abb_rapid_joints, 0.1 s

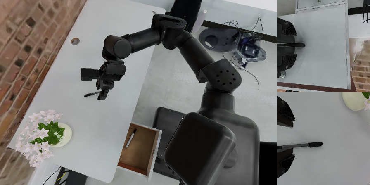R joints -78 -52 67 -102 -119 62 -39, 519 -133 58, 43 32 -84, 50 -86 -8, 46. L joints 56 22 -35 -95 103 -31 -57, 75 139 -182, 97 -16 -17, 17 -4 99, 9. Camera 237 10 778, 8 -28 -96, -96 -29 0
T_ROB_R: MoveAbsJ [-78.3,-51.8,67.2,-101.5,-118.9,61.5,-39.4], vmax, fine, tool0;
T_ROB_R: g_MoveTo 45.8;
T_ROB_L: MoveAbsJ [56.0,22.3,-34.9,-94.6,103.4,-30.9,-56.5], vmax, fine, tool0;
T_ROB_L: g_MoveTo 8.8;

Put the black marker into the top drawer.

T_ROB_R: MoveAbsJ [-79.5,-50.8,67.0,-98.8,-119.1,63.6,-40.2], vmax, fine, tool0;
T_ROB_R: g_MoveTo 46.3;
T_ROB_L: g_MoveTo 0.0;
